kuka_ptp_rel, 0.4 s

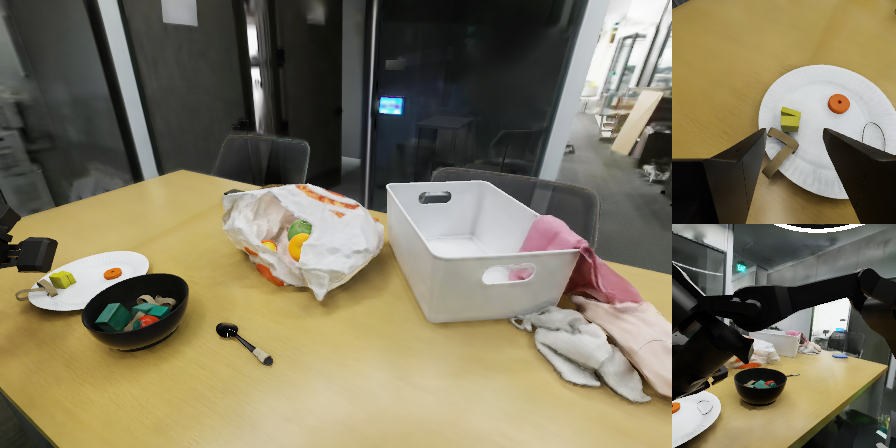R joints 54 133 113 -28 21 25, 403 454 96, 66 29 -69, 37 -93 -4, 51. Camera 105 -319 455, 84 33 -44, 37 -93 0

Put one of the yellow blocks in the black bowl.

PTP_REL {A1 -1.03, A2 8.35, A3 6.84, A4 1.26, A5 -0.13, A6 0.01}
GRIP(46.8)
